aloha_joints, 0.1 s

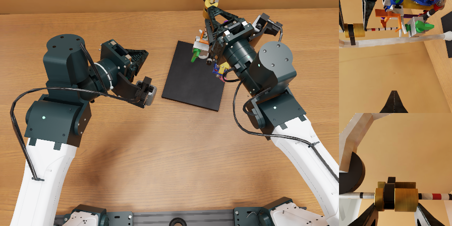R joints 22 79 65 15 -8 91, 422 -60 414, 87 48 3, 3 2 -100, 37. L joints -12 73 79 -32 32 105, 349 88 392, 64 -67 -36, -25 26 -93, 0. Camera 34 43 928, 32 -1 -95, -3 -100 0
[-0.210, 1.268, 1.385, -0.563, 0.555, 1.827, 0.00, 0.387, 1.379, 1.137, 0.270, -0.140, 1.585, 0.40]

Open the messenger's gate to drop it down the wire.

[-0.207, 1.230, 1.363, -0.551, 0.599, 1.824, 0.00, 0.402, 1.378, 1.140, 0.267, -0.178, 1.587, 0.00]
